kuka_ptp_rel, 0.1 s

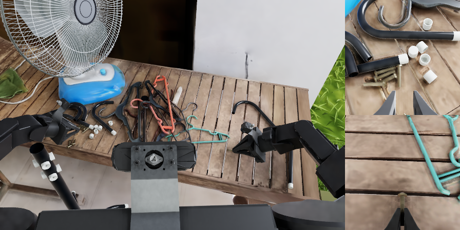R joints -35 44 43 -63 -22 64 4, 447 -252 25, 21 74 -64, 97 -26 2, 3. L joints 47 -49 -65 63 57 -29 -21, 544 299 52, 52 -49 -70, -70 -71 -2, 17. Camera -85 -15 802, 67 -3 -74, -5 -100 0

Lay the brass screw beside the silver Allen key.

R: PTP_REL {A1 -0.02, A2 -0.15, A3 0.07, A4 0.38, A5 0.76, A6 0.03, A7 -0.76}
R: GRIP(0.0)
L: PTP_REL {A1 0.00, A2 0.27, A3 -0.01, A4 -0.53, A5 -0.08, A6 0.13, A7 0.06}
L: GRIP(16.4)
